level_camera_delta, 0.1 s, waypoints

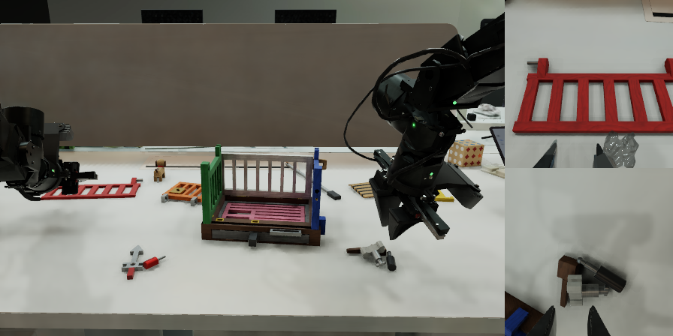R 202 283 563, -8 94 32, 24 33 -91, 24. L -368 296 774, -6 50 86, 100 1 7, 25. Camera 343, 0 32 95, 100 0 0

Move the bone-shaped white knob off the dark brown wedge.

R497521508501501501499 L500500500500500501501
